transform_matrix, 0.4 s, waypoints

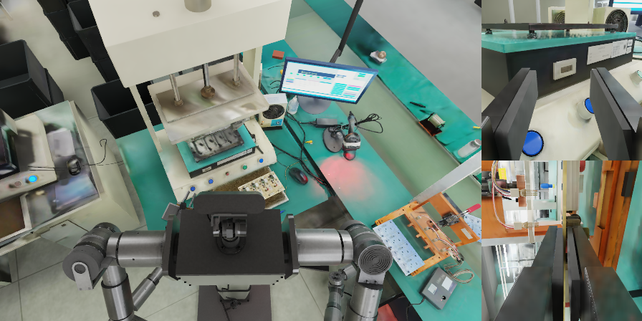R 71 -677 133, 40 -89 -22, -11 19 -98, 2. L 342 203 118, 93 -36 7, -36 -93 0, 26. Camera -172 -17 1401, 48 -2 -88, -1 -100 1
right matrix: -0.910 -0.112 0.399 0.071 -0.414 0.186 -0.891 -0.677 0.025 -0.976 -0.216 0.133; gripper: 0.002
left matrix: -0.063 -0.361 0.930 0.342 0.024 -0.933 -0.360 0.203 0.998 -0.001 0.067 0.118; gripper: 0.026

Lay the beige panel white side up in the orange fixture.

right matrix: -0.910 -0.100 0.403 0.078 -0.415 0.190 -0.890 -0.694 0.012 -0.977 -0.214 0.130; gripper: 0.000
left matrix: -0.064 -0.361 0.930 0.342 0.024 -0.933 -0.360 0.203 0.998 0.000 0.068 0.118
